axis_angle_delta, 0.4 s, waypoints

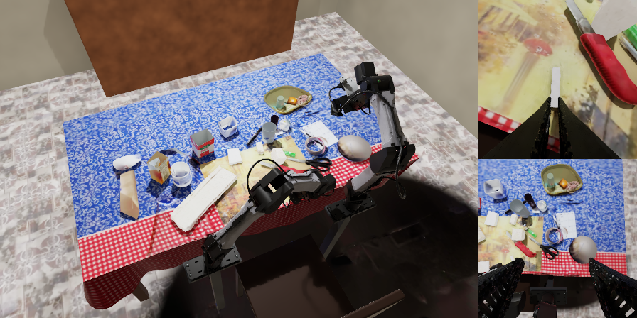R 271 -356 323, 47 1 -88, 0 -100 -1, 94. L 166 -104 15, 59 17 -79, 36 -93 8, 12. Camera -420 383 1233, 55 -23 -80, -39 -92 0

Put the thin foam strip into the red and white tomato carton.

right position: 0.0 0.0 0.0
left position: 0.1 -0.1 4.2; rotation: -0.62 0.63 0.47 2.6; gripper: 0.8
